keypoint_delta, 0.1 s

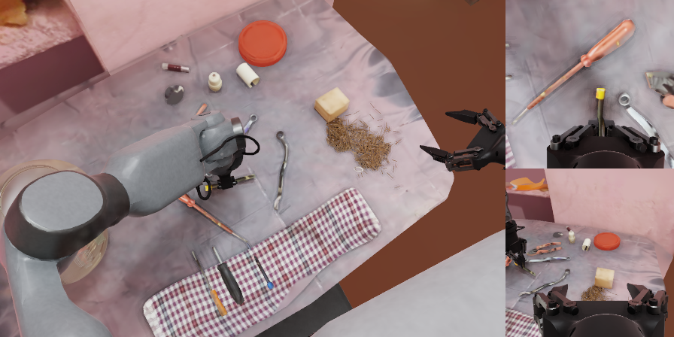R 348 853 372, -64 56 53, 64 1 77, 89. L -64 1090 342, 0 100 0, -27 0 96, 9. Camera 1110, 0 95 33, 100 0 0

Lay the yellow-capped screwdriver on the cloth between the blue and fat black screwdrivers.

L499462502501500492497500509
